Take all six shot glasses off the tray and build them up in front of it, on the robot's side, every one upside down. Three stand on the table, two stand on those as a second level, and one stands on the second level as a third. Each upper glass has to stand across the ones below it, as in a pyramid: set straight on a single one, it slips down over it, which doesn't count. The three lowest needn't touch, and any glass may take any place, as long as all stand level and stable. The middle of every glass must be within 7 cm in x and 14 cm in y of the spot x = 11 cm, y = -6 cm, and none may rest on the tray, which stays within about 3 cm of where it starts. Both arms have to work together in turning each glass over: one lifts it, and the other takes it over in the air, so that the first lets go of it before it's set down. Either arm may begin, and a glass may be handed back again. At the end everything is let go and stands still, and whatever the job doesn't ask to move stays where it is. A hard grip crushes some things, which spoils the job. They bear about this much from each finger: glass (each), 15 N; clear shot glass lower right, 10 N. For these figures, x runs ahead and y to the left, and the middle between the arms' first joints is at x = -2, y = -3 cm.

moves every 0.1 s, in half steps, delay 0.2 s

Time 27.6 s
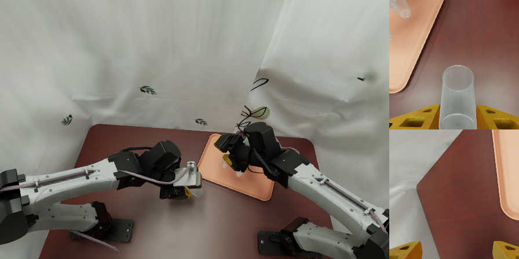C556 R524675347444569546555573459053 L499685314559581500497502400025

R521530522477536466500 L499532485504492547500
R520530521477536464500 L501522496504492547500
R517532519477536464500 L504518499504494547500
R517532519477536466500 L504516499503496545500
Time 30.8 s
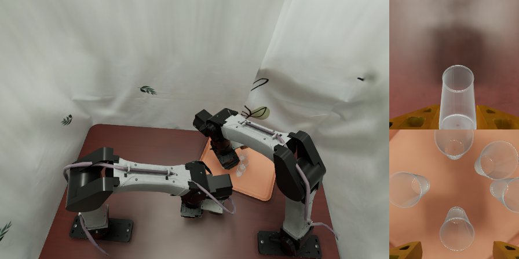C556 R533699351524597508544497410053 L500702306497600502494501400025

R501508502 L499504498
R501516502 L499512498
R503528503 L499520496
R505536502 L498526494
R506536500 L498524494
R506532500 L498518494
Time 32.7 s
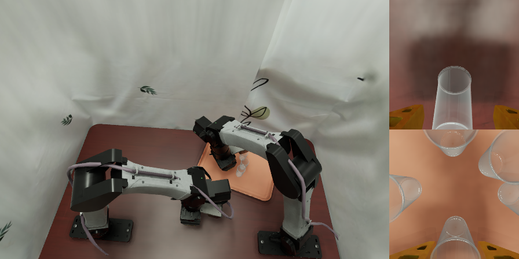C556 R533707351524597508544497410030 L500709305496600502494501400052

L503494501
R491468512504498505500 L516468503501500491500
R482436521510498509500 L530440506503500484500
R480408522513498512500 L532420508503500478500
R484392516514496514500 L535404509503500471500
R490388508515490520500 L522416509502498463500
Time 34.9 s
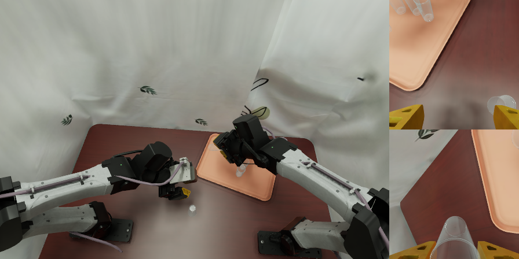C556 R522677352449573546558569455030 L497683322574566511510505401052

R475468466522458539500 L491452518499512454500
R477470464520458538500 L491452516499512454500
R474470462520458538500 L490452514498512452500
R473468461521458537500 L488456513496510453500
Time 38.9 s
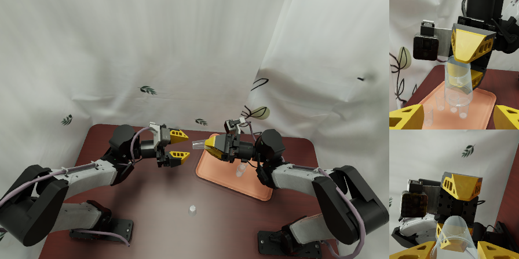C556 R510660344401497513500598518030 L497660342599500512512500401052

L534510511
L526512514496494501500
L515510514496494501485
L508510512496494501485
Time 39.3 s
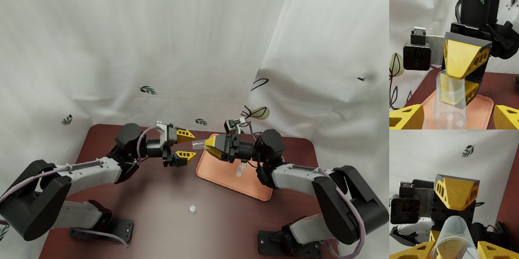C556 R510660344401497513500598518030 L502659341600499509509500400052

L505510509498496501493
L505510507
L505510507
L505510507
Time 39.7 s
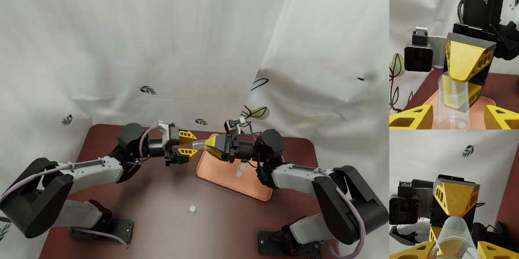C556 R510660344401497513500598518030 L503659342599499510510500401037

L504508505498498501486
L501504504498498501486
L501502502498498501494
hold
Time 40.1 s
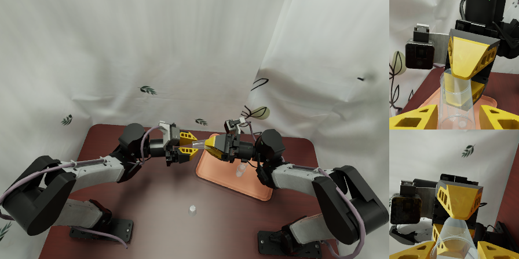C556 R510660344401497513500598518030 L503660343599500511511499401028

hold
hold
R500500500502500499540
R502500499502500499540
R508500499502500499520 L493500498
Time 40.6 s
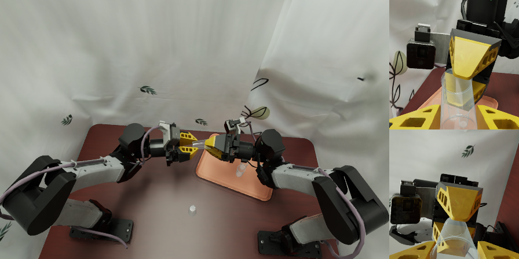C556 R510660344401497513500598518040 L503660343599500512512499401025

R515500501 L487500498
R533502503500502494500 L472500493500502506500
R546508503498504488500 L459502487500504511500
R548510498502506476500 L457506475507506521500
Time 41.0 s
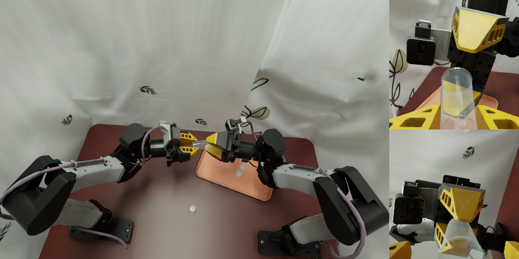C556 R511660344401498514500598517070 L503661343599502512512497401025

R542514494507508466500 L465516459511510530500
R533506497518510460500 L476520449517514536500
R527492510530510460500 L485512450523516536500
R528496520533514456485 L490518455526514538500
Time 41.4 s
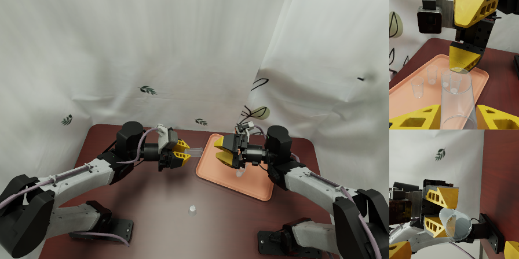C556 R519667342403518517518598501070 L497668339597522511514488402025

R530506525530516453485 L492524458527512539500
R530510525525516451493 L491530461523510541500
R528510526523516450500 L489532463522508543500
R528512524520516448500 L490534465520508544500
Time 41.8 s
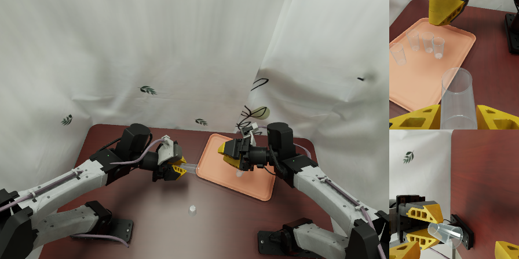C556 R524671341411540523542591502056 L494674329589546503508492401025

R529514524518516449500 L489536468518506545500
R531516523516518448500 L488540470513504544500
R531516523513520447500 L488544470510504545500
R534514524511520447500 L488548470508502548500
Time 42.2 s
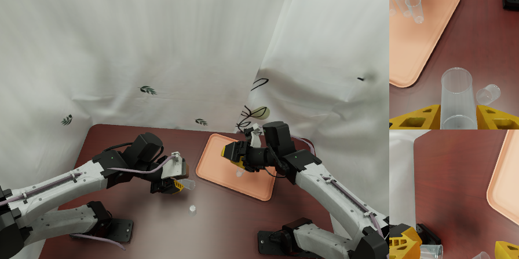C556 R529676341427562529565576501056 L492681319573568500502498400025

R536516525509522448500 L488546472506500549500
R536522525507522447500 L493536479506498547500
R538526523507524447500 L496530489504498547500
R538524523505526447500 L501522496503498545500
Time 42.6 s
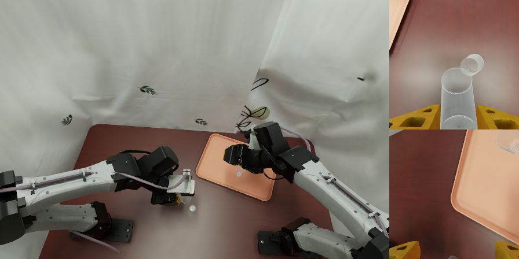C556 R535681340453581534586552496056 L490690311546589497496499400025

R540522522505526447500 L504518501503498545500
R538520523505528447500 L506514500503498545500
R538518523507528447500 L508514499503500544500
R536518523509526452500 L508520497502500535500
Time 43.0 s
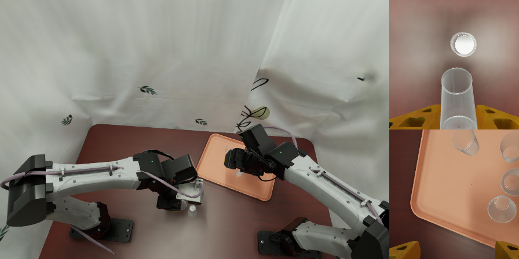C556 R539687340476591535595529490056 L490693309522598497494498400025

R534518524510524456500 L506526498502498529500
R525520523508520470500 L503530497502498516500
R516520522509516482500 L503530497501496508500
R509516520509512488500 L499528496
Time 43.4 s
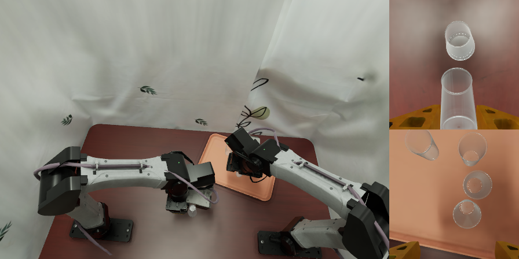C556 R544692340503594535598504482056 L491697308502600497493497400025

R505516513506508494500 L497526497
R506522506504506492500 L490528495498498505500
R506526504502504493500 L485530493498498507500
R507530502500504494500 L484532491496498508500
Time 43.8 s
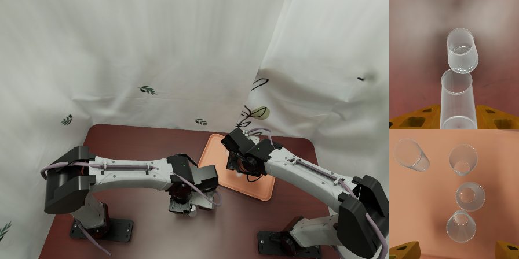C556 R545694343508592538598500478056 L493698308502600499493499400025

R507532502498504494500 L482534491496498508500
R508526499498504494500 L483530493496498508500
R508522499498504494500 L482526491496498508500
R506520500500504494500 L483522493496498508500
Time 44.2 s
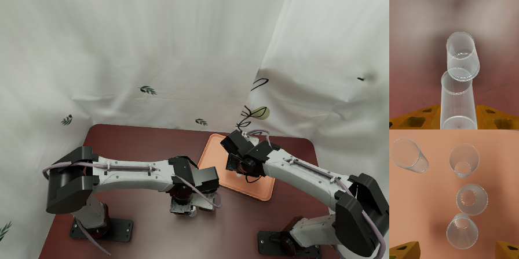C556 R545696343509592538598500478056 L494700308502600499493499400025

R507518502501504496500 L483522493496498506500
R506516500500504494500 L483520493496498506500
R508514499498504494500 L483520493496498506500
R506512500498504494500 L485514495498498505500
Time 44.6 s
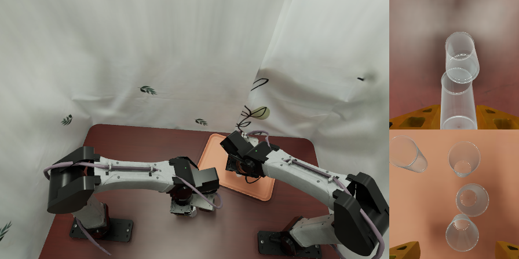C556 R545697343509592538598500478056 L493701308501600499493499400025

R506512500498504494500 L492510496
R506510500 L497504499
R504506501
R502502499
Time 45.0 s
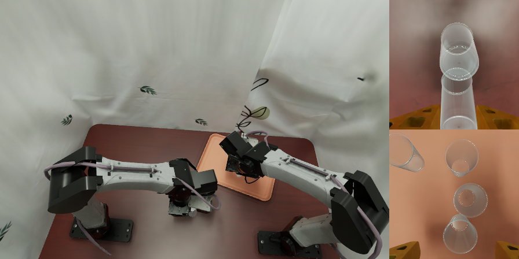C556 R546698343511592538597498477056 L491703307499600498494498400025

hold
hold
hold
R499510498 L500502500
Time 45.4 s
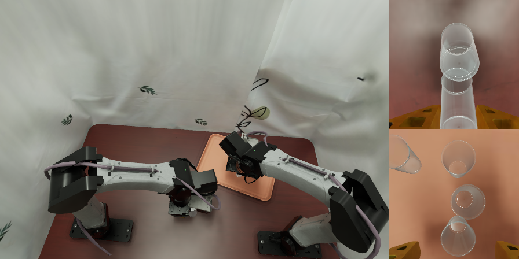C556 R546698343512592538597497476056 L491703307499600498494498400025

R499518498 L502504499
R500530500 L504508499
R499534503 L504512499
R501534504 L503514497
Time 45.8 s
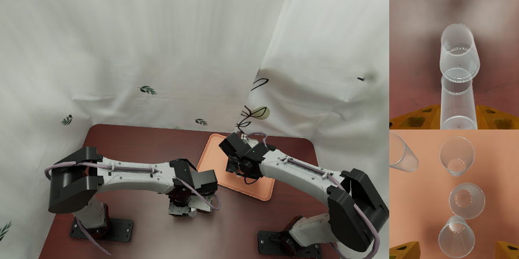C556 R546700343512592537597497476056 L492704307499600498494498400025

R501532504 L501512497
R501520504 L501510497
R503512503 L501508497
R501504504503498501486 L499504496
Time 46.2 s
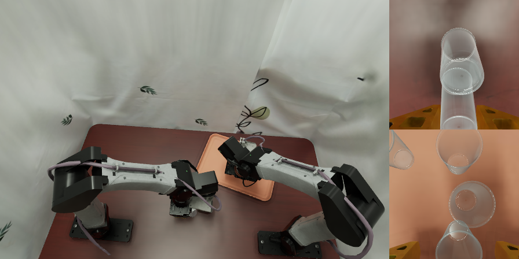C556 R546706343512592537597497476056 L492706307499600498494498400025

R501502504503498501486
R501500504500498500493
R499498504
R499496504
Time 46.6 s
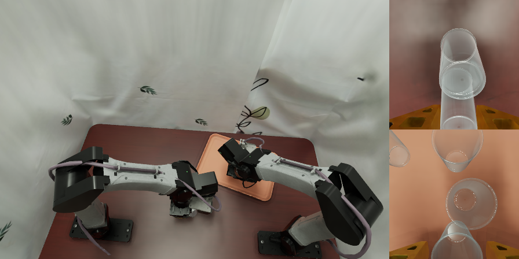C556 R547708343512592537597497476042 L492707307498600498494498400025

R500496506
R499496504501498502486 L501500497500500500527
R497496503501498502486 L502500499500500500527
R497496503501500502494 L502498499500500500513
R497496503
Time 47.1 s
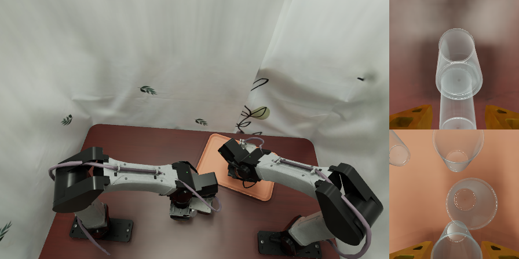C556 R547708343512592537597496477030 L492707307498600498494498400051

R497496503
R497496503
R488466515506500506500 L515472505502500493500
R479434524512500511500 L529446509504500486500
R481406524511500513500 L531424510503500478500
R485390518512498515500 L531410510505498471500
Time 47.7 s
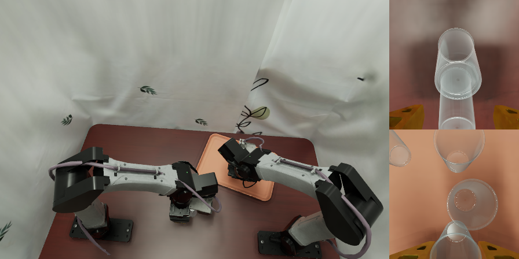C556 R546706343512592538597497477030 L492706307498600498494498400051

R488398508508496523500 L519418510503498461500
R487410500507490532500 L510434511501498453500
R479430495505486539500 L498454511500496451500
R469446490503482545500 L482470510499498454500
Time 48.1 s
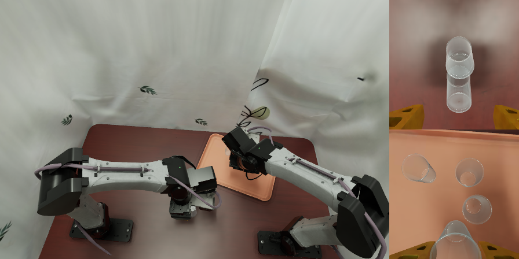C556 R545692346504590542597506477030 L495696307512599500495501400051

R457464487502480548500 L482476510497498456500
R455478482500478549500 L483474512497500455500
R457494473497476546500 L488470521499500454500
R456496471495476546500 L488466525499502454500
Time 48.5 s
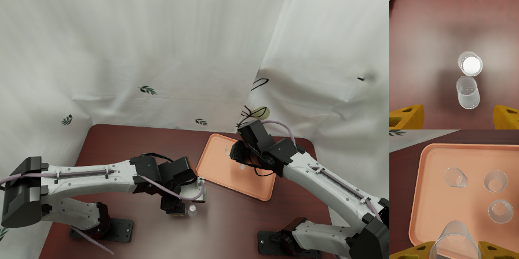C556 R541681347481586548594530484030 L493692310538593503500503400051

R455488474498476547500 L494460532500504451500
R451482475499476551500 L499456532499506449500
R449478475500476553500 L502452531500506447500
R448478474497476552500 L501450527500508447500
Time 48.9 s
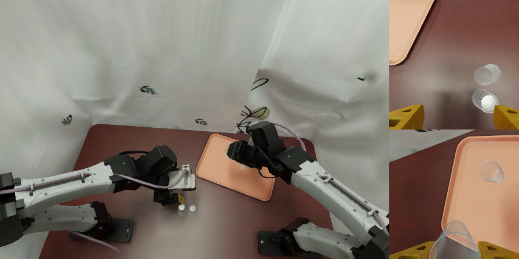C556 R534678347453574549583556494030 L492686318563577507506503400051

R450478471495478553500 L502448525500508447500
R450478471495478553500 L502448523500508447500
R453478470493478553500 L502450523500508447500
R453478470493478553500 L499450522498508446500
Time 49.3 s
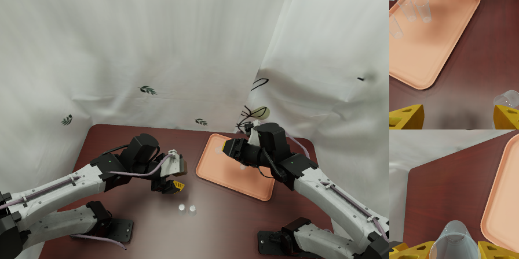C556 R527673348434557548567574505030 L492680326580559510510504401051

R455480469491476552500 L497450520496506446500
R458484470488476551500 L496456518490506448500
R458494472485476548500 L496464518488506453500
R458500472484476546500 L497470520482506455500
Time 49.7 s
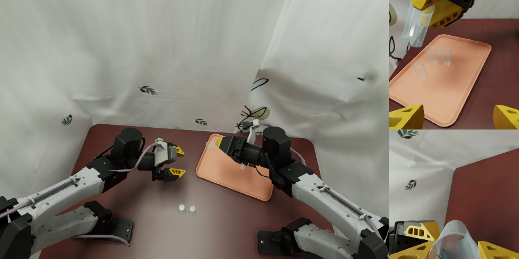C556 R519664347414526544538591519030 L493669335596525514512510401051

R465506472482478538500 L500478517481506469500
R472514474478480529500 L502492512475506483500
R474516473478482522500 L503492509481504490500
R477514476483484517500 L504486511490502489500
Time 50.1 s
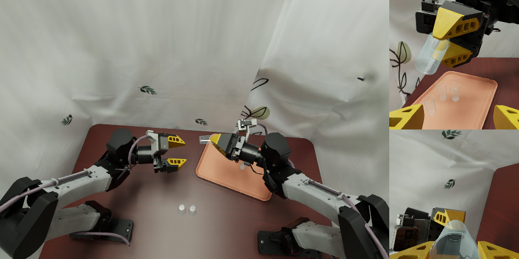C556 R515660348408504539515596525030 L494664339599505513512506401051

R482518479482486509500 L501488510494500494500
R485518482485488505500 L501490510493500498500
R487514481489490506500 L504484511
R485514482491490505500 L507478514
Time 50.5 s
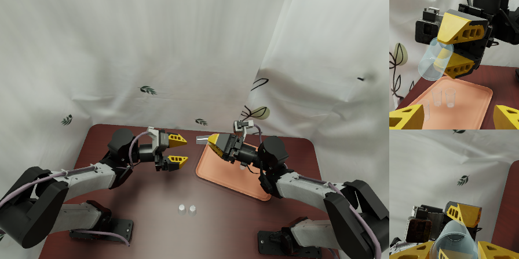C556 R513659347407497535505597522030 L495663340599501511511499401051

R485516482491490505500 L510472516505500496500
R488518483491490503500 L509472514505498496500
R492520484489492500500 L507474513505498496500
R492520484490492497500 L505476513507498495500
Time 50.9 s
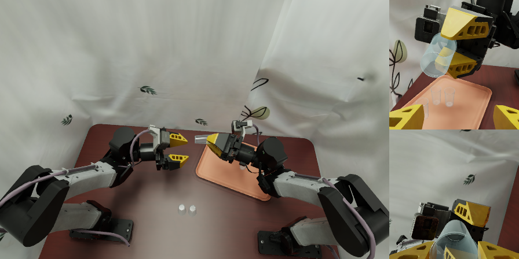C556 R511658347406492534500597523030 L496663341599502511511497401052

R492516484493492498500 L504476511507498495500
R494516483493492498500 L504478511508498497500
R495516487493494498500 L504476511508498497500
R497510491495496498500 L501480508506498498500
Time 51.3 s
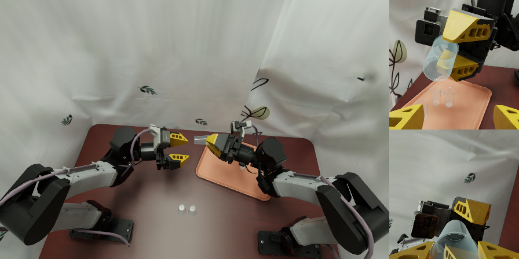C556 R511658346406492533499598521030 L496663341599502511511497401052

R497506497 L499488504
L499494503
L499492503
L498494501
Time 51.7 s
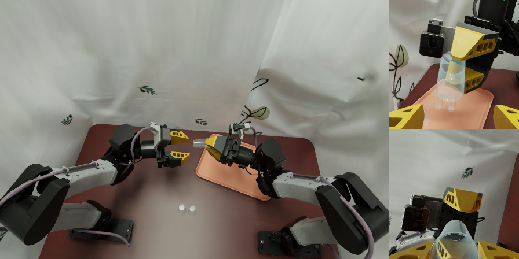C556 R510660345405494531500598518030 L497661342599501511511498401052

L498496501
hold
hold
hold
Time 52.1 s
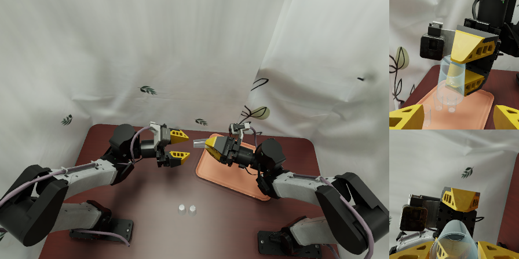C556 R510660345405494531500598518030 L497660342599500511511499401052

L508500506
L516498509
L530498513
L539506514
L536508513
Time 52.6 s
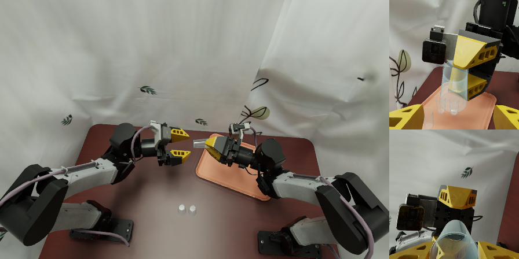C556 R510660345405495531500598518030 L498659343599500512512500401052

L529508511
L517506507500498500485
L510508505500498500485
L507508502498500501493
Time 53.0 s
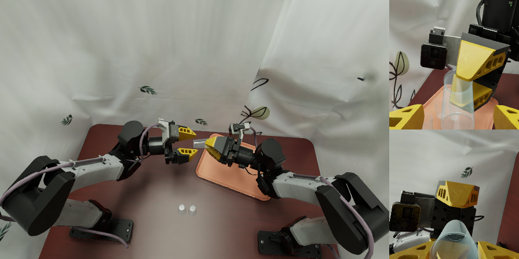C556 R510660345405495531500598518030 L503659344599500511511499401048

L506510500
L506510500
L506510500
L504506501498500501486
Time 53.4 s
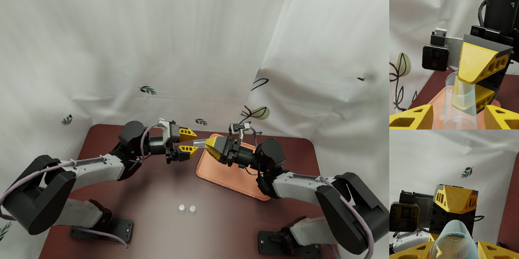C556 R510660345405495531500598518030 L503659344599500512512500401037

L503502501500500500486
L500500500500500500494
hold
hold
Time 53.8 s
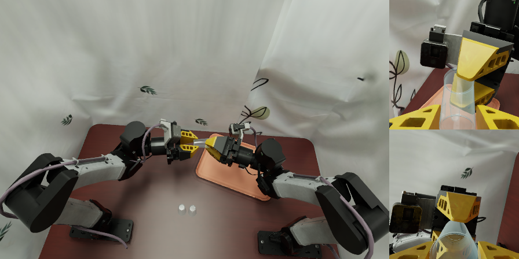C556 R510660345405495531500598518030 L504660344599500512512499401025

hold
R499498498501500502540
R501498497501500502540
R508498499501500502519 L494500500
R515500501 L487500498
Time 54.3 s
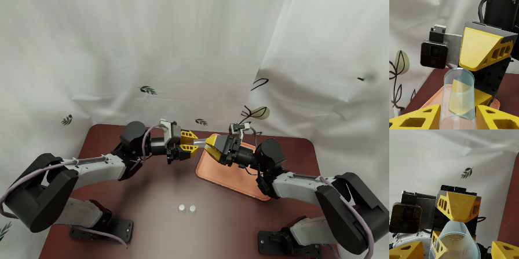C556 R510660345405494531500598518069 L504660344599500512512499401025

R533502503500500494500 L473502495499502504500
R548506504499500485500 L460506489500502511500
R554510504505500473500 L454512472502504523500
R549508500513498466500 L456518454507508533500
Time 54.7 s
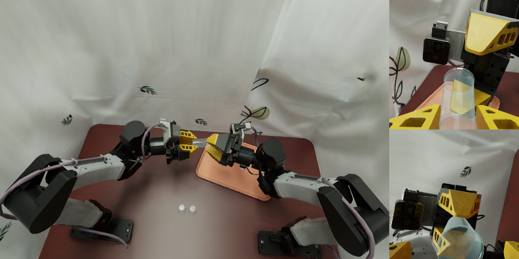C556 R513661345405497531502599515069 L502661345599503513513497401025

R541502503524496460500 L464520447515512537500
R537494508533494456500 L469514449525514536500
R536496513537492455486 L475520452527514539500
R536500517538492453486 L475528454525512542500
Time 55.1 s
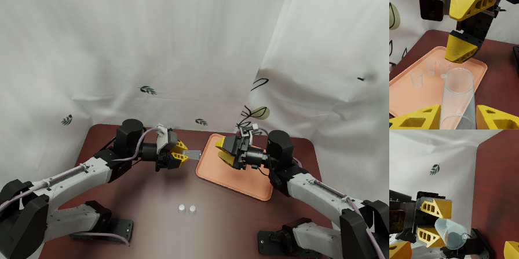C556 R521669344407521529524597506069 L495668338596527509512490401025

R537502521538494451493 L476530455523510543500
R541506526537496449500 L475534458522508543500
R543510532535498449500 L473536461520508546500
R545516533532500446500 L472540463517506547500
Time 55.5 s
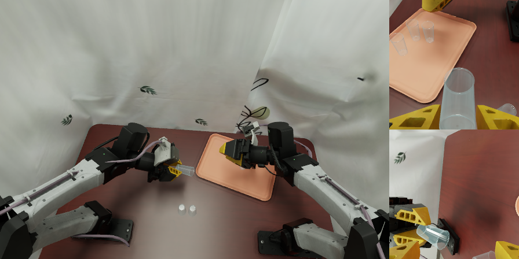C556 R526673343414544525548587513056 L490675328586551503507495400025

R546524535527500444500 L470542464515504548500
R548530534523502443500 L468542464513502549500
R548530534520502442500 L469542466510500547500
R548532528518502443500 L470540470510500547500
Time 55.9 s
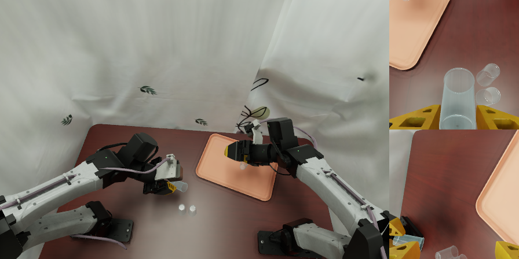C556 R532676344428563528569569521056 L486683318568573500501499400025

R546530528517500441500 L478538478507496550500
R547532526516502442500 L483532487505494551500
R550532527515502440500 L490524497505494551500
R552532526513504440500 L496518499505494549500
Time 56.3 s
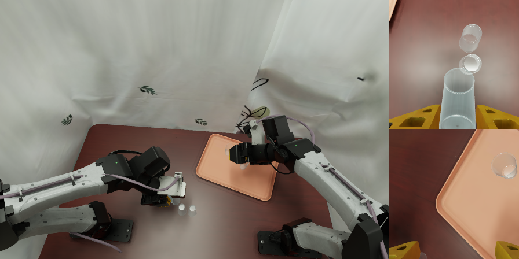C556 R539683346450581531586543526056 L482690311541591499494502400025

R552530526514504442500 L498516501504496547500
R552528526512504443500 L499516498506496547500
R547532524511504454500 L499522498504496537500
R538532523511504464500 L499524498505496526500
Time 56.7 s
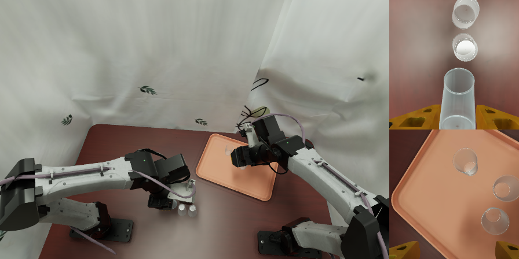C556 R545688347471590533594519529056 L482693310516599500492501400025

R528524520508504476500 L494518500504494518500
R520534508502504482500 L493518498501494510500
R516540503498504488500 L495520498502494506500
R513540500497504491500 L494522494499496504500
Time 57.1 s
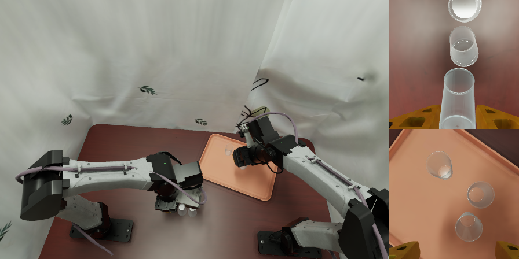C556 R549691350485591538595503530056 L483696309503600501492501400025

R512538498497504492500 L491526493499496504500
R512532498498502494500 L485526493498496507500
R511530496496502495500 L480530490497496510500
R509528497496502495500 L478534491497498510500
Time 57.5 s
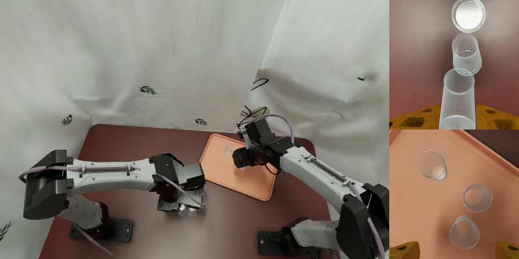C556 R549694351487591539596501529056 L485697309504600502493503400025

R509528497496504495500 L480534490497498510500
R511526496496504495500 L477528489497498510500
R511522496496504495500 L478524491496498508500
R509520497496504495500 L478520491498496507500
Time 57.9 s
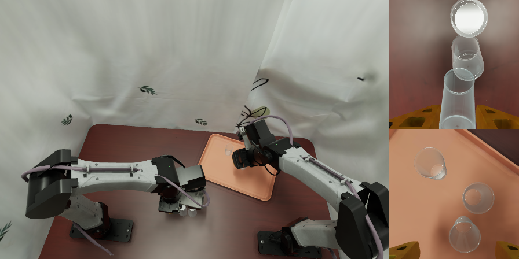C556 R549696351487591539596501529056 L486700309504600502493502400025

R509518497496504495500 L478518491498496507500
R509518497 L476518492498496507500
R509516497 L478516493498498507500
R509514497 L483510495498498505500
